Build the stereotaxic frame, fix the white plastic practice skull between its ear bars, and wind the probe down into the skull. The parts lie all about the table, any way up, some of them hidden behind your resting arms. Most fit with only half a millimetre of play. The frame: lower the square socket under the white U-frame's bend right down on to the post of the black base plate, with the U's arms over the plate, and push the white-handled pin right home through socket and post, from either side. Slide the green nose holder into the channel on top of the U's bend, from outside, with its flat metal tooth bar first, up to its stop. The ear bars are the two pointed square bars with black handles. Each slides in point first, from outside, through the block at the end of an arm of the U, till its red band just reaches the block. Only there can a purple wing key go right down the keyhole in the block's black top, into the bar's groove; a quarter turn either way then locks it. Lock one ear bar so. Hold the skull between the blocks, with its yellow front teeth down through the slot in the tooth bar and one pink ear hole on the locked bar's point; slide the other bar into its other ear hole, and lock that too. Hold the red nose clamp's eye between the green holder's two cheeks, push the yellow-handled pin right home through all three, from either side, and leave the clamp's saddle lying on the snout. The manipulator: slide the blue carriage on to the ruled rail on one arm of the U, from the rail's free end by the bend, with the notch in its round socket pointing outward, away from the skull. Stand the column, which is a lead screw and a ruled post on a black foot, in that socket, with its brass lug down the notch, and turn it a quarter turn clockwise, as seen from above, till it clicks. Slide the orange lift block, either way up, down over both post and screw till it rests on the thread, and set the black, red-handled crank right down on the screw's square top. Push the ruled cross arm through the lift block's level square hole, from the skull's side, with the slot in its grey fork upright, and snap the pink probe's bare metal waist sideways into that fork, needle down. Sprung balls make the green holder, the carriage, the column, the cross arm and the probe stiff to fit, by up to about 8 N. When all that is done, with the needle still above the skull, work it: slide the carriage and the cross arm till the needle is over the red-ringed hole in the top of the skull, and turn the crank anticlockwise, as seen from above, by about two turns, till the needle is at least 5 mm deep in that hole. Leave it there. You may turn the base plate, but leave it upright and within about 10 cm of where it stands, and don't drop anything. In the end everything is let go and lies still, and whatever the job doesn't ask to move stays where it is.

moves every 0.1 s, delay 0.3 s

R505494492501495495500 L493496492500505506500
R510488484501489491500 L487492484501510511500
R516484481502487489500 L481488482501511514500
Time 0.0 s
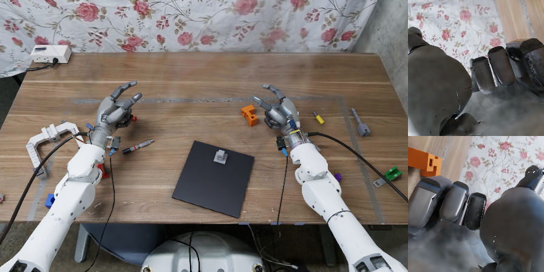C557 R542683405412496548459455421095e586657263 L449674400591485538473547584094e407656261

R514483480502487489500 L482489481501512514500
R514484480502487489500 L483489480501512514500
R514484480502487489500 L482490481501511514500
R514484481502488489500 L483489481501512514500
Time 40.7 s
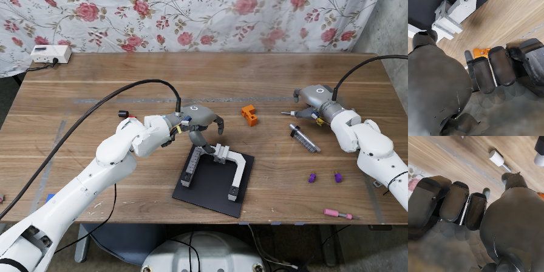C557 R579702409495593537487536407030e607634274 L506691369527596494530498595055e409651276

R505512504
R504510504500502501500
R503509503
R502505502
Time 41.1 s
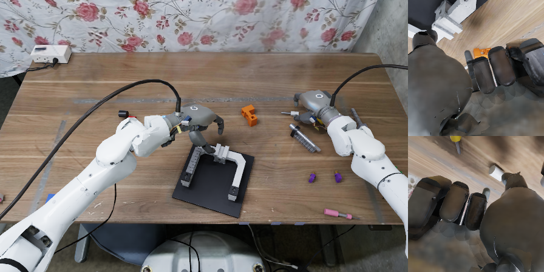C557 R581709412495593537483536408030e603637277 L506691369527596494530498595055e409651276

R501504502
R500505502
R499506501
R500506501
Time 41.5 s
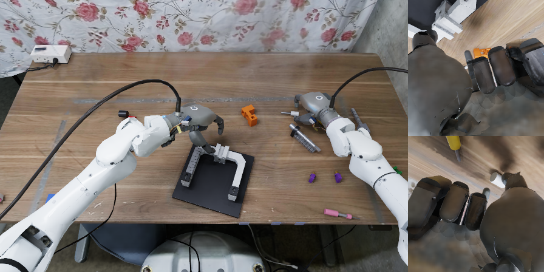C557 R582712413495593537481535408030e601638279 L506691369527596494530498595055e409651276

R500506501
R499505500
R500500500
R500500500
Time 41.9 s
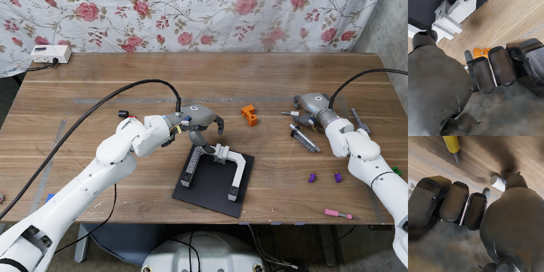C557 R582713414494593538481536409030e600639280 L506691369527596494530498595055e409651276

hold
hold
hold
R500496499501500500469
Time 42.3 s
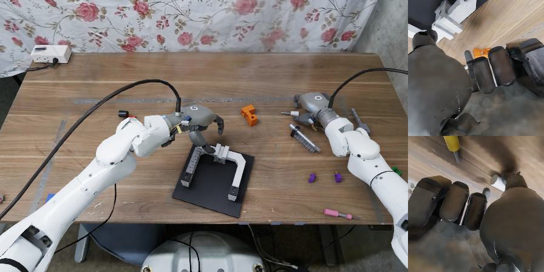C557 R582713414495593537481535408030e600639280 L506691369527596494530498595055e409651276

R500492499501500500469
R501492500499501499494
R501494500497501497500
R499494500495502494500
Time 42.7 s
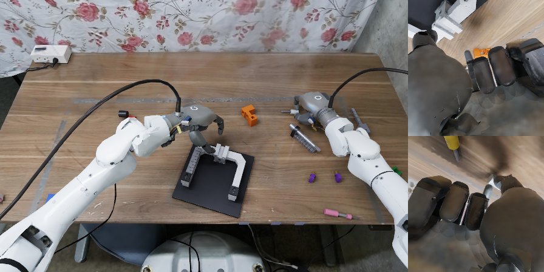C557 R582712414494593538482536409000e600638280 L506691369527596494530498595055e409651276

R499493500493503491500
R496493501493502491500
R496494502494502493500
R497495501495502493500
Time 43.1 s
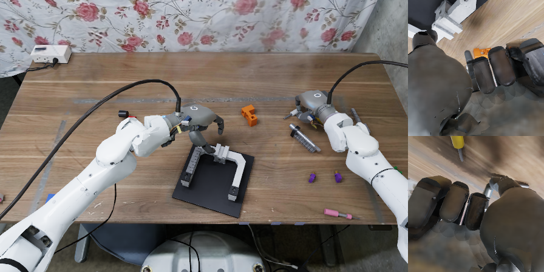C557 R583711413504595530481530406000e602637280 L506691369527596494530498595055e409651276

R496496501495502493500
R495497500492503491500
R495497500490503489500
R494495502491503489500
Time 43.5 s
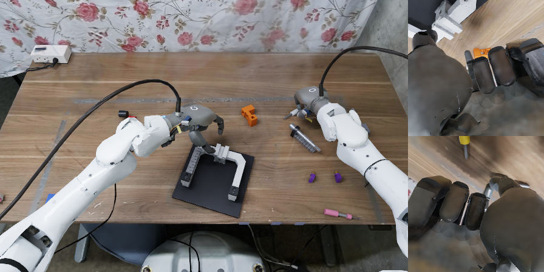C557 R582710413516597521481523405000e600635283 L506691369527596494530498595055e409651276

R495496502491503489500
R497498501494502493500
R499498502
R502499500
